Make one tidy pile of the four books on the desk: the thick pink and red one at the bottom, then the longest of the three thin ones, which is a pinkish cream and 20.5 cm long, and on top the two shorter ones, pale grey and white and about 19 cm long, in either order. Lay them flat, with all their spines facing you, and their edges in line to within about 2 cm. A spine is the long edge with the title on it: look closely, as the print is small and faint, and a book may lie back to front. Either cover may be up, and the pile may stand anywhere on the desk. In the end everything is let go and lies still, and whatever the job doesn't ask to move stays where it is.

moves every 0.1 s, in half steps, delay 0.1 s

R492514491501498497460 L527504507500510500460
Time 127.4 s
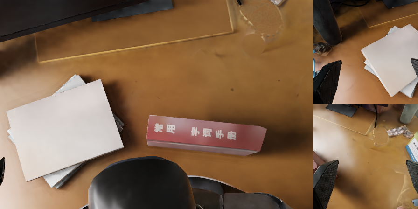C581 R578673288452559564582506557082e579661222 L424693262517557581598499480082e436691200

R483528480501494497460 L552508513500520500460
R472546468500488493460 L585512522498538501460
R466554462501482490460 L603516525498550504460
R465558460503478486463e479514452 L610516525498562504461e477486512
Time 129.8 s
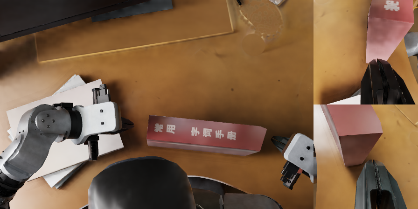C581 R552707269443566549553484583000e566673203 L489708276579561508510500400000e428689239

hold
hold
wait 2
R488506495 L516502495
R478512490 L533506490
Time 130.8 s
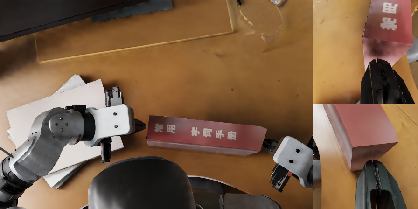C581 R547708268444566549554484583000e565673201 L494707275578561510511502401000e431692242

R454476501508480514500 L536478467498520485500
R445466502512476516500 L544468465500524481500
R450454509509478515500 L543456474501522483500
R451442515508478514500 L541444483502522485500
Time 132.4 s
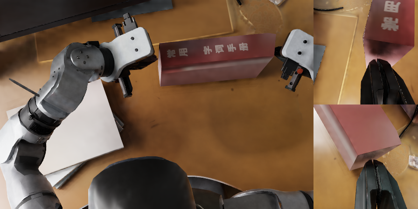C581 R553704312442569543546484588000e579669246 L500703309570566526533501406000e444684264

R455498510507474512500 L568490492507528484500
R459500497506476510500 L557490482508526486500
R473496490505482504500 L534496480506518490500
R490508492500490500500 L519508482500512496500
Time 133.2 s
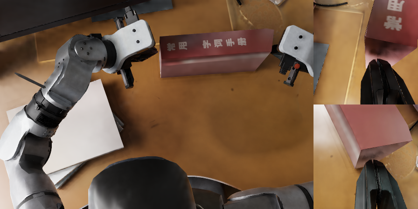C581 R553710312440571537541487590000e578672250 L500708311571566525532501405000e446685265

R485484506507494503500 L523496484498510497500
R486482508507494503500 L524496486500510496500
R486482508507494503500 L524496486500510496500
R486482508507494503500 L522496487500510496500
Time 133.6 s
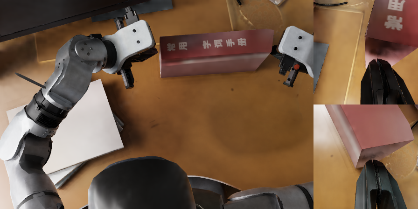C581 R553711312441571537541487590000e578672250 L500708311570566525532501405000e446685265

R486482508507494503500 L521496485500510496500
R486482508507494503500 L521496485498510497500
R486482508507494503500 L524496486498510497500
R486482508507494503500 L521496485498508497500
R486482508507494503500 L523496484500508496500
R478488502506492506500 L535492481499514494500
R471494494507488508500 L548488476497518490500
R472490480511486507500 L547486458502520492500
R474480469518482508500 L547484442510520494500
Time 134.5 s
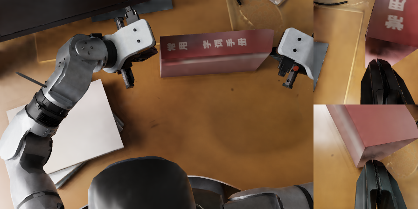C581 R553713310441572537541487590000e579672247 L500708311570567526533502406000e445686264

R474472457525478506500 L546482417518524494500
R477462458534476506500 L542484403523526496500
R473464458538472505500 L540488399527524495500
R476468463544474504500 L536494404528522497500
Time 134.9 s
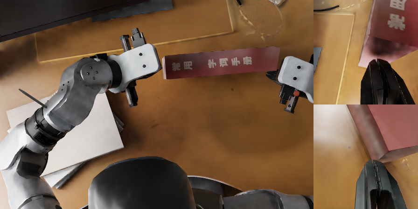C581 R551713297435567535531481593000e580672238 L505708298573563526523513404000e443690259

R492488470543480498500 L519504426533512501500
R492498467540480497500 L513512432534510503500
R494512471539480495500 L513524439534506503500
R500526469536482495500 L511530444534506503500
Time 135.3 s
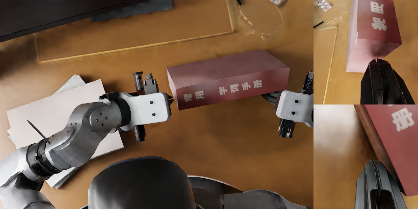C581 R550715289431560541522463590000e578676229 L507710285574558534519530407000e440695250

R501538474534484494500 L514538450532506502500
R501548474528484493500 L515544454532506502500
R497544483520488495500 L517542462521506499500
R497540488514492496500 L517540469511506498500
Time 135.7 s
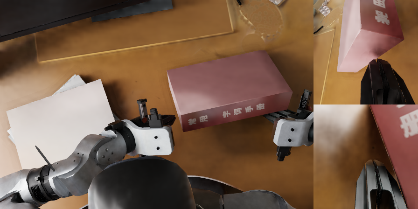C581 R551725283430556544514450586000e575683226 L509717278574553542517546413000e437698242

R500528496508496498500 L507536480503502501500
R503522498503498498500 L497536483
R513514502500502496500 L481540488494496510500
R519514500497506495500 L472544491492494514500
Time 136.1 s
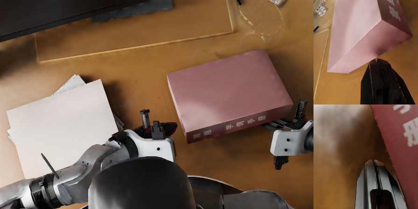C581 R552731281431559543513451586000e573686226 L508723277573553543517548414000e436698238

R523506507499506494500 L466538494492494514500
R526498512501506495500 L464532498494494513500
R530484519505504497500 L466512497497496507500
R535478516506502499500 L469496495
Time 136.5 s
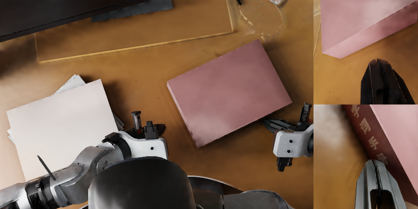C581 R556733280435562543514454588000e573686227 L502728277566560545517547413000e433697236

R524480513505502501500 L480494491
R513484513505502501500 L497492490
R504488514 L504498491
R503488512 L504502491e504506491
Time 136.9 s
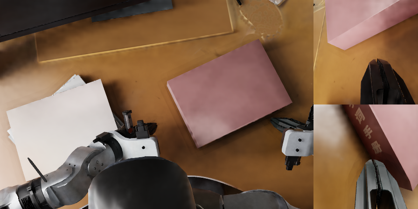C581 R559732280435562544515454587000e574685228 L499727278566560546517547414000e431695235

R503488512 L504502491
R503488512 L503500493
R502492511
R500494507 L501500495
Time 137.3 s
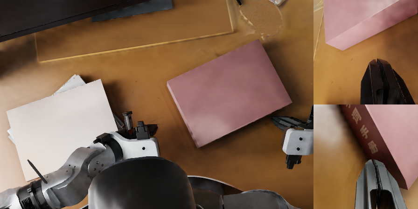C581 R559731281435561545515452587000e574685228 L500727277566560545517546413000e432696234

L501502497
hold
hold
hold
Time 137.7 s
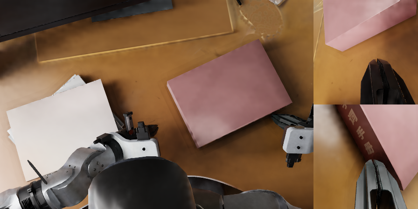C581 R559730282435561545515451586000e574685228 L500727276567560544517546413000e432696234

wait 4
R505484492493502500500 L501486502494502501500
R510468485487504498500 L502474503487502501500
R512450500471510498500 L503460517473502502500
R511440522463516501500 L506458526461502505500
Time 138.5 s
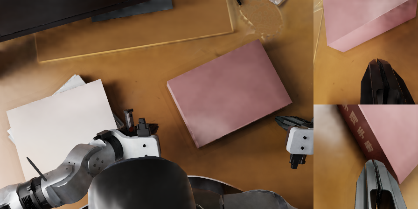C581 R561726280437566541516459590000e576680228 L500723278567563539515540410000e434695240

R516450546454522501500 L507470540454500509500
R525468557451526504500 L505488544448496510500
R535492558451528504500 L502508550451494511500
R541510550453528503500 L501512553455492510500
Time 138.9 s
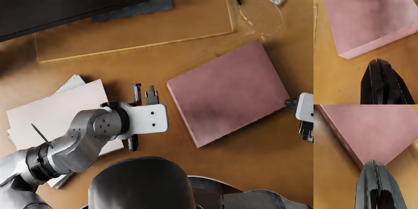C581 R564718291441575530526482595000e580672235 L503719285564574520512516402000e440693253

R538530529461524500500 L500520544467494508500
R533540513469518500500 L500524535477494504500
R524536497480510498500 L500516516488498503500
R515526491488504495500 L500504512
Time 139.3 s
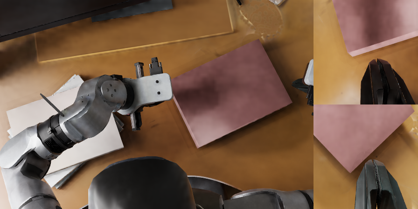C581 R568721297442578524536498593000e579674245 L503723291561579510515501401000e444691260

R508512490492500495500 L501494506
R504506495 L501492506
R502506496 L501492506
R503504498 L501492506
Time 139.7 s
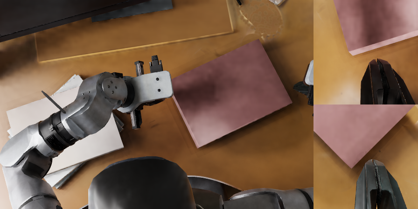C581 R568723296442579522536501593000e578675246 L503723291560579509514501401000e445690260

L500494504
L502496503
L502496503
hold
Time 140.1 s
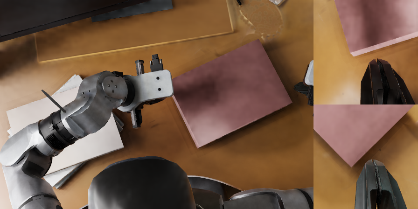C581 R569723296443579522536501593000e578675246 L504722292561579509514501401000e445690261

hold
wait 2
R498526501 L503526501
R498552501 L504552502
R490546494 L512546505
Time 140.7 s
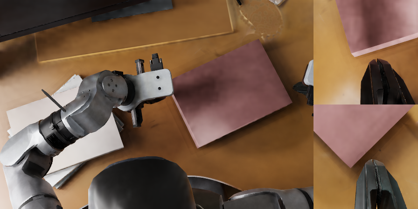C581 R568726296442578522536501593000e578676246 L504725292561578509515500401000e446691260

R486524485 L518526510
R480504486500498500500 L524504509503502498500
R475496494502498503500 L523496507505502497500
R473492481502498508500 L521490520505506497500
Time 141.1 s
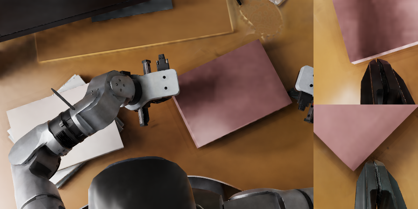C581 R567730294445581522538500593000e578678244 L507728293562578509515500401000e449692261

R470490469503498510500 L525486534506510494500
R466488455504500511500 L532486546505516492500
R465484456506504510500 L539488546502520492500
R464478468508504509500e509462457 L540492539502518492500
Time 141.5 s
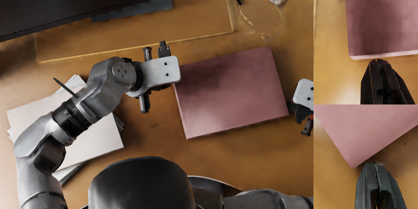C581 R566731285445581522540503591000e579674238 L509727302562578509512501401000e452689265

R465476484511502507500e506466471 L534496531501516495500
R470478501511500507500 L526500512500512496500
R475480508511498510500 L519500500501510497500
R497482511508500505500 L494502494500504500500
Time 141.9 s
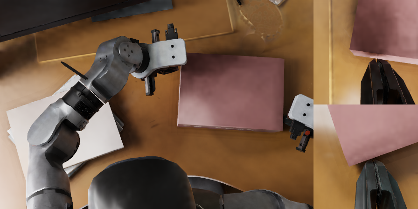C581 R563731281446581523542502591000e580670232 L511727307563577506509501400000e457686268

R517482509505502501500 L472504496499500505500
R517484509 L477504493
R514492503 L482506497
R504496502 L495504496
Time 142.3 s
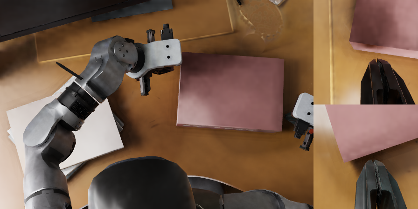C581 R565729282446580525542500591000e580670233 L508727307562578506508501400000e455686268

R501496502 L496502498
R501496502 L496504498
R501496502
hold
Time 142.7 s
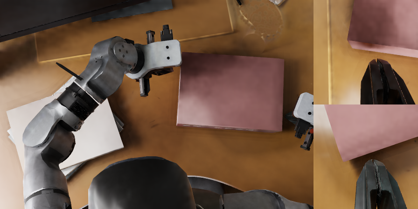C581 R565728282445580526542500591000e580670233 L508727306562579506508501400000e455686268

hold
hold
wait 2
R491478501501496502540 L490476494500496500500
R482456501501492502540 L479454489500494500500
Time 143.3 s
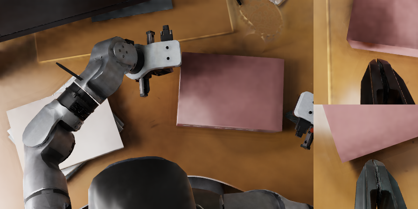C581 R565727282445580526543500591010e580668233 L507727306561579506508501400000e452686267

R440446505503484510540 L443450471500486500500
R407450511507480516540 L418456456500482500500
R378468514509472523538 L394470442500474500500
R371486509508468525523 L394478439502472499500
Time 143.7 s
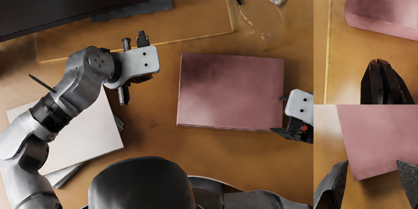C581 R553719283437575521531499595074e581666234 L492721299559580511519500402000e440685259

R367500502504466526508 L390484440503470498500
R369510491497464523500 L389482447504468500500
R368514490494462510500 L386480449505466501500
R370518489492460498500 L384480450507466500500
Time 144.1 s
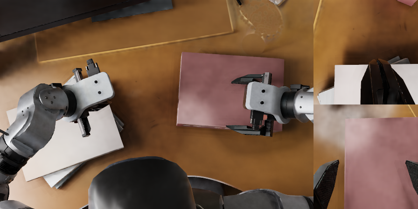C581 R529716287423563510510497599081e579672244 L472721286554581520538498408000e427685240

R371520486493460484500 L379480453507466500500e468474372
R372522485492462475500 L379478458510466501500e485470376
R376522483496464465500 L374476463512468505500
R378522486499466459500 L364476462512470509500
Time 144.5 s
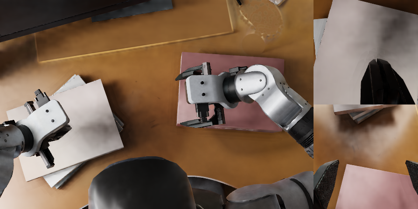C581 R504716287428569491486498599081e569680261 L452722273550582529557495418000e422680219

R387526490501472462500 L368478466513474506500
R396528497503476466500 L370484465511478507500
R427538502505488476500 L395500472509484507500
R446540507505492485500 L417514475504490507500
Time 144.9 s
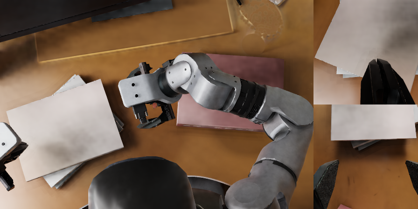C581 R484719285443580480470502595081e552684276 L432720267544581539567500426000e424677207

R475528508507498491500 L452516482500494504500
R484508507508496498500 L473510486
R492496507509496499500 L488504491
R490494506507496500500 L490504492
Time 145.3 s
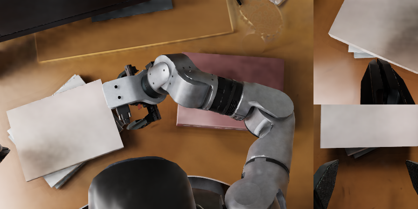C581 R482724286446582480471504596081e546685278 L427721265543581541568502427000e425678205

R491494505507496500500 L490504492
R491492505507496500500 L490504492
R492494502507496500500 L492502495
R494496501 L495502499
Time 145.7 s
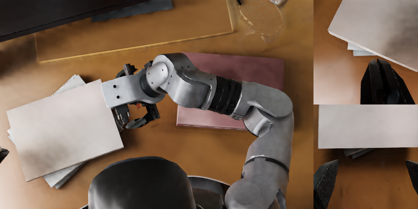C581 R481723286446582481470502595081e546684278 L426722265542581541569501427000e425677205

hold
hold
hold
hold
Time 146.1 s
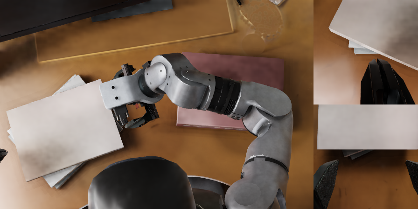C581 R481723286446582482469501595081e545685278 L426722265541581541569501428000e425678206

R501520497 L494520506
R500540493 L489538513
R500544493 L492544510
R500536496 L499540498
R491520496 L511524498
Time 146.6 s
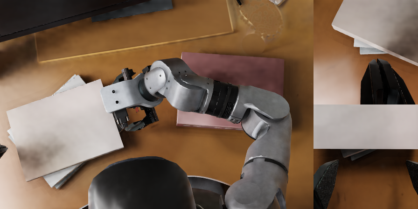C581 R480729285446582482469500595081e545687277 L424727266541582541569501428000e425680208

R484510493 L521510504
R480506491 L526502508
R483504494 L526500508
R478496487498496504500 L527498507501504495500
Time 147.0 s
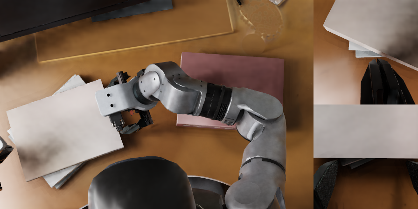C581 R477730284446582482469500595081e543688277 L427729267540582541569502428000e425681208

R476486479496492509500 L532494507504508491500
R472478477498490513500 L535488507505510488500
R467470475498488515500 L536482509506512487500
R472456480498488513500 L536466506507512489500
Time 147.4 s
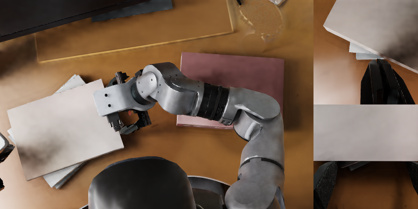C581 R477730284447583483470501595082e542688277 L427729268540582541570502429000e425680208

R478442483498490513500 L536450506507514489500
R494438485499492510500 L543442509507514491500
R507444489498496508500 L547444512505514492500
R502460487498496508500 L543462509503512493500
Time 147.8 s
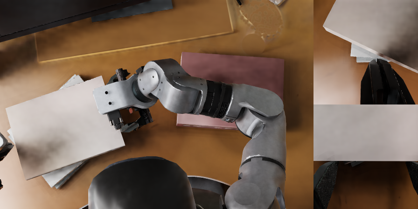C581 R479724285448584483470500595082e543686278 L429722268541582541569502427000e424678207

R489472486499494510500 L533476504503512493500
R482480485497492511500 L524488502502510492500
R480482486497492511500 L524488502504510491500
R480484486497492511500 L524488502504510491500
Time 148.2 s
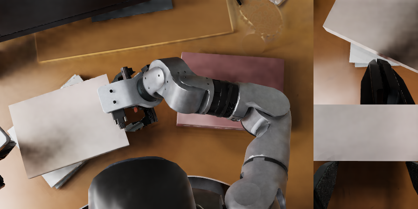C581 R481722285448584484471500596082e545684278 L430721269541582540568502427000e424677207

R480484486499492510500 L525490504505510492500
R480484486499492510500 L524490502505510492500
R480484486499492510500 L524490502505510492500
R480484486497492511500 L525490504505510492500
R480484486499492510500 L525490504504510491500
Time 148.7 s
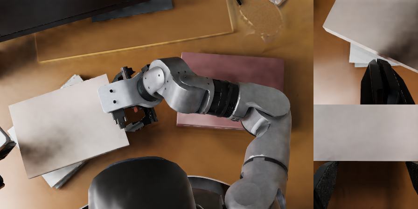C581 R480722285448584484471500596082e545684278 L430721269541582540568502427000e424677207

R480484486499492510500 L524490502504510491500
R480484486499492510500 L524490502504508491500
R480484486497492511500 L524490502503508493500
R480484486497492511500 L524490502503508493500
